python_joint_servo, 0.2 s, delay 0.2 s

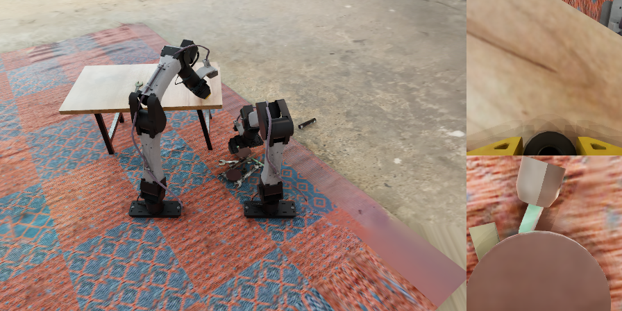R joints 14 91 47 -22 -4 -10, 325 -125 42, 36 18 -91, 42 -91 -1, 93. L joints -19 103 120 -80 17 30, 365 40 303, 31 -42 -85, -80 -60 0, 24. Camera -741 -84 990, 73 0 -68, 0 -100 0
right.servo_j([0.241, 1.597, 0.818, -0.389, -0.076, -0.178])
right.gripper.move(0.093)
left.servo_j([-0.334, 1.798, 2.086, -1.391, 0.300, 0.518])
left.gripper.move(0.024)

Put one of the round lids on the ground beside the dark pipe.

right.servo_j([0.252, 1.600, 0.801, -0.387, -0.063, -0.179])
right.gripper.move(0.094)
left.gripper.move(0.019)
